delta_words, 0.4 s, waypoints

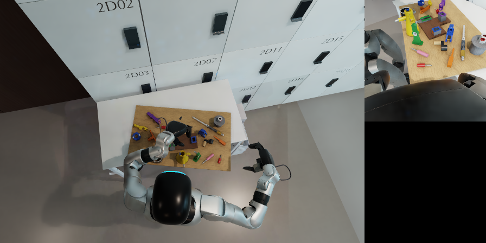R 316 1024 223, -79 57 21, 31 8 95, 95, tips -32 27 135, -36 137 126, -55 42 57. L 29 998 293, 49 79 -37, 61 0 80, 36, tips 28 60 129, 33 106 128, 56 43 50. Camera 1181, 1 93 36, 100 -1 0

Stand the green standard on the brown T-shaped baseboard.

R right 0 tipaway 0 L right 44 down 2 near 13 tipaway 8 ccw 1 tipleft 8 close 4t500499500i500501500
